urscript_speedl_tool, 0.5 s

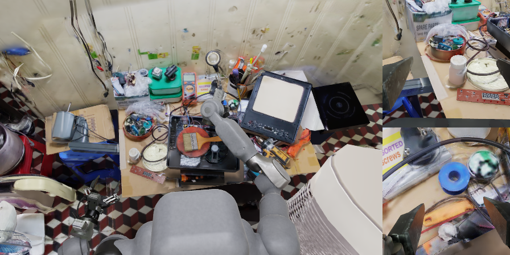R 154 1219 702, 19 82 55, 95 0 -32, 67. L -330 1111 287, 22 25 94, 97 4 -23, 88. Camera 1322, 1 90 43, 100 -1 0

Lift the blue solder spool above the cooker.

speedl(in_tool([0.005, -0.002, 0.029, 0.00, -0.10, 0.01]), a=5) # right
rq_move(65) # right
speedl(in_tool([0.000, 0.000, 0.000, 0.00, 0.00, 0.00]), a=5) # left
rq_move(0) # left
